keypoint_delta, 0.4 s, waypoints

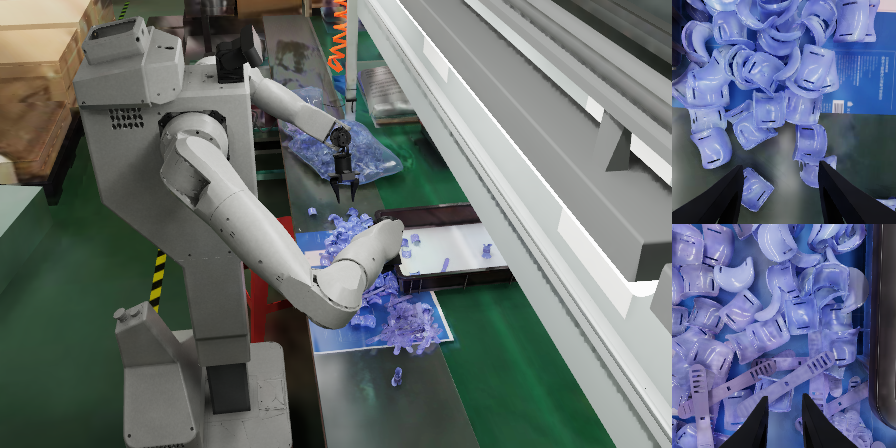R 122 1201 1509, -7 93 37, 99 1 16, 21. L 33 1205 1909, 7 93 -37, -98 1 -17, 46. Camera 1304, 0 56 83, 100 0 0

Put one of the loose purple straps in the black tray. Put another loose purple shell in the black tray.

R391520416494499499502499504 L396524551493500500502502501
